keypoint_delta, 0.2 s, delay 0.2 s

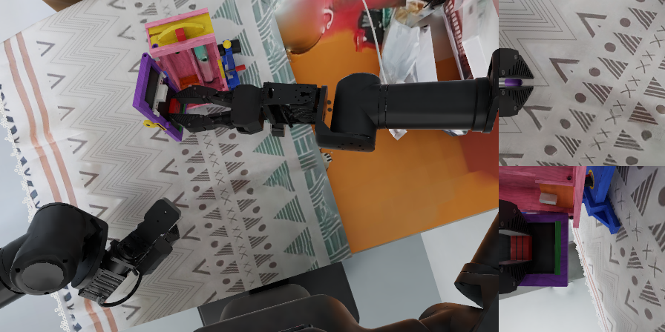R -138 661 113, -97 23 6, -11 -23 -97, 32. L -179 757 -147, 7 100 7, 74 0 -68, 9. Camera 808, 1 100 -1, 100 -1 0

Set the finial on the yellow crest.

R501506498496493470503508532 L500500500493500506507500494
